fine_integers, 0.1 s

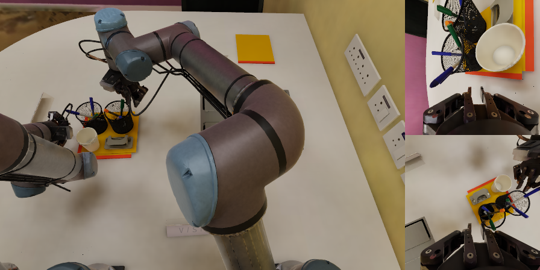R 564 220 163, -1 2 -100, 40 91 2, 26. L 526 482 50, 64 2 -77, -76 -4 -64, 26. Camera -10 5 857, 53 -3 -85, -2 -100 3
56397,21975,16303,-6471,-30617,-335,2612,52616,48231,4975,-18568,17745,-6611,2560

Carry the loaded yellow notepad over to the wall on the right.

56297,18742,16370,-13433,-28251,-342,2565,52610,48230,4970,-18572,17751,-6605,2579
